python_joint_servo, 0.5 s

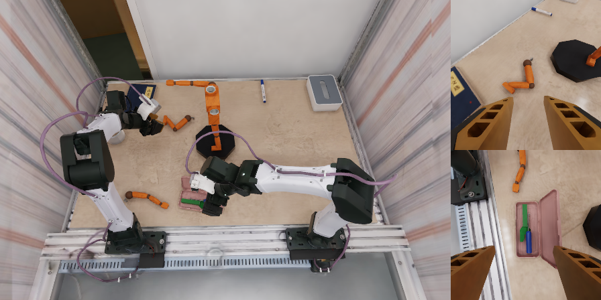R joints 68 90 60 -31 -4 -8, 127 52 118, 10 49 -87, 98 -21 0, 85. L joints 8 107 70 -22 41 48, 442 256 107, 47 -60 -64, -78 -62 0, 44. Camera -171 4 939, 50 -1 -87, -2 -100 0
right.servo_j([1.195, 1.567, 1.052, -0.542, -0.078, -0.146])
right.gripper.move(0.085)
left.servo_j([0.138, 1.859, 1.217, -0.376, 0.713, 0.832])
left.gripper.move(0.044)

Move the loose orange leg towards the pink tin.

left.servo_j([-0.018, 1.976, 1.327, -0.368, 0.440, 0.626])
left.gripper.move(0.045)
